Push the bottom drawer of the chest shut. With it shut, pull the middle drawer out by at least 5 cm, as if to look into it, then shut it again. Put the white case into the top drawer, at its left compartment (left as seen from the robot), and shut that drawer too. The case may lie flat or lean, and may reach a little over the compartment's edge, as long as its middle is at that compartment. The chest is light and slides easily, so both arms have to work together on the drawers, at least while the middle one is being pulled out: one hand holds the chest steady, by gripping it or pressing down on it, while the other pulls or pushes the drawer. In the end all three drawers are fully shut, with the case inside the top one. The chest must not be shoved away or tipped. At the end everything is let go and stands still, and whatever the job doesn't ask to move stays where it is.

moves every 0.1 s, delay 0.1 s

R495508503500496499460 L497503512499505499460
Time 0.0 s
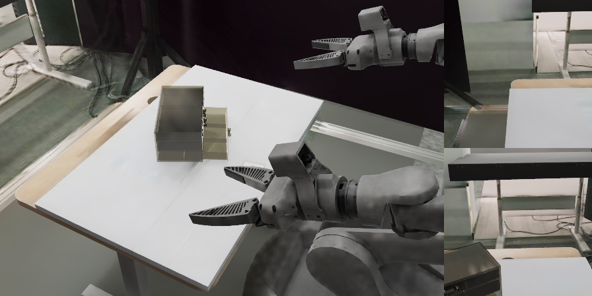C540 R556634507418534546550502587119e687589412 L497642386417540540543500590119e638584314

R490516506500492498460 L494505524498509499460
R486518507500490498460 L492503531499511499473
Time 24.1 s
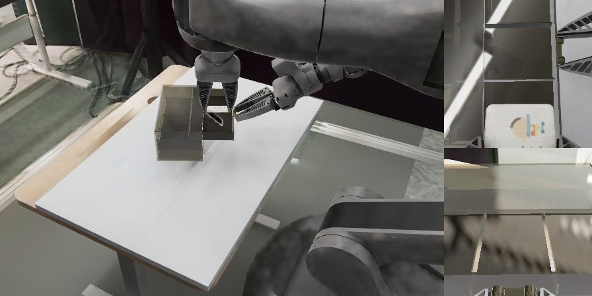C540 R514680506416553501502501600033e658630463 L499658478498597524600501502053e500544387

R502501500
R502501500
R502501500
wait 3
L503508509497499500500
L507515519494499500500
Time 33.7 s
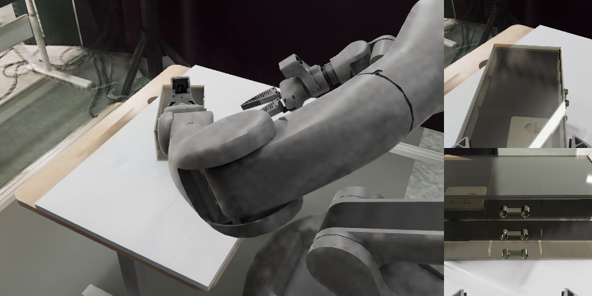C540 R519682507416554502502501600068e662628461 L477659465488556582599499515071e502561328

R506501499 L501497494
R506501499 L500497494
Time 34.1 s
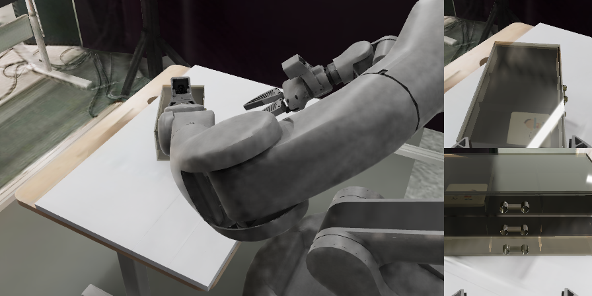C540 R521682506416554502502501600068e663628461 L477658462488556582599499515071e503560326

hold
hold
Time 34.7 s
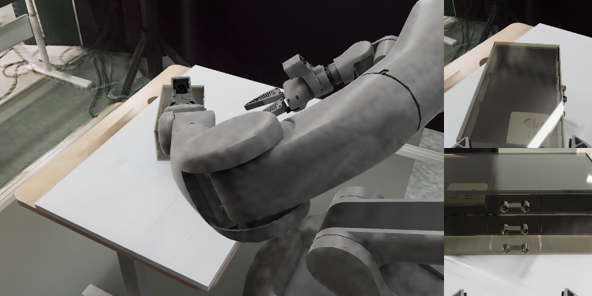C540 R521682506416554502502501600068e664628461 L477658462488556582599499515071e503560326

hold
hold
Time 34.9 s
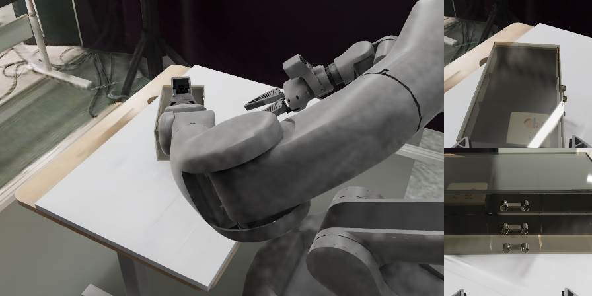C540 R522682506416554502502501600068e664628461 L477658462488556582599500515071e503560326

hold
hold
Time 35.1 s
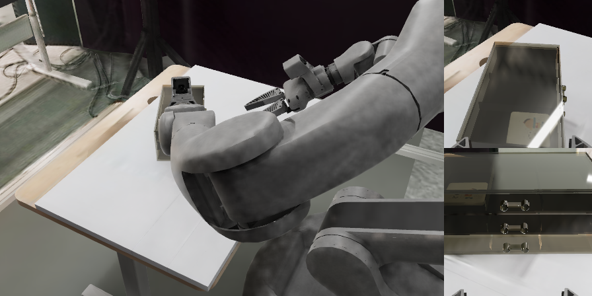C540 R522682506416554502502501600068e664628461 L477658462488556582599500515071e503560326

hold
hold
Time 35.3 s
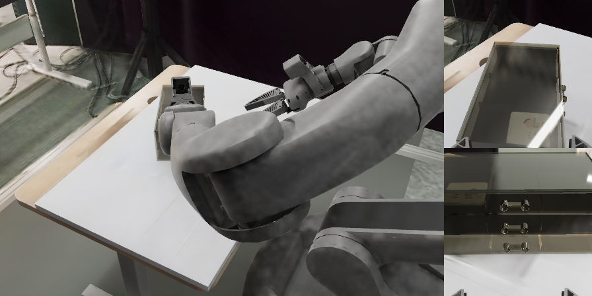C540 R522682506416554502502501600068e664628461 L477658462488556582599500515071e503560326

hold
hold
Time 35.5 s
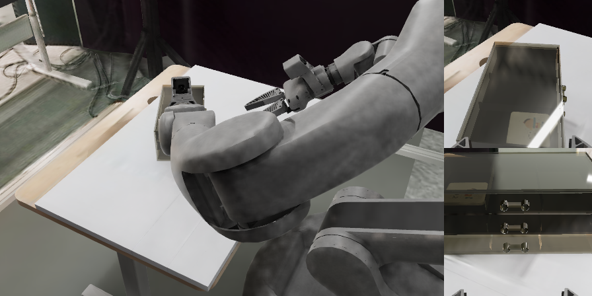C540 R522682506416554502502501600068e664628461 L477658462488556582599500515071e503560326

hold
hold
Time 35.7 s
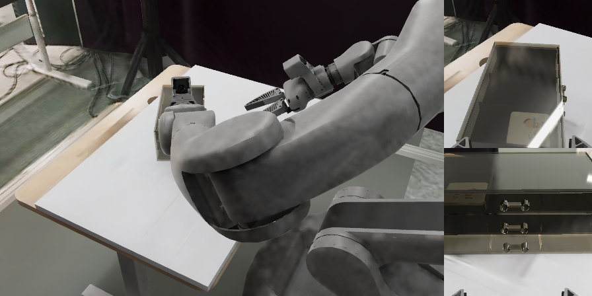C540 R522682506416554502502501600068e664628461 L477658462488556582599500515071e503560326

done
